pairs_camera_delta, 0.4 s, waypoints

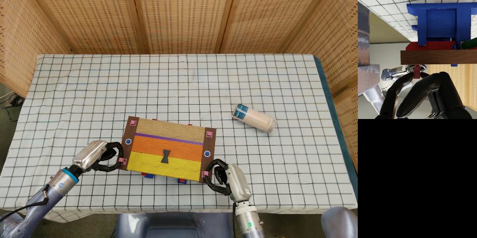R 86 171 661, -96 -20 18, 25 -91 34, 11, tips -19 102 103, -40 115 132, -40 85 90, -52 87 72, -66 87 59. L -184 134 682, 93 28 24, 18 -91 36, 11, tips 13 98 104, 38 111 133, 33 85 81, 45 87 64, 61 89 53. Camera 850, -1 -38 -93

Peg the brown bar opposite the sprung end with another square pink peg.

R: position x=+0 y=+4 z=+7 rotation rx=-0.4 ry=+0.1 rz=+0.0 grip=-11 thumb thumb_x=+0 thumb_y=+0 thumb_z=+0 | L: position x=+0 y=+5 z=+7 rotation rx=-0.3 ry=+0.0 rz=-0.1 grip=-11 thumb thumb_x=+0 thumb_y=+0 thumb_z=+0 index index_x=+0 index_y=+0 index_z=+0 ring ring_x=+0 ring_y=+0 ring_z=+0
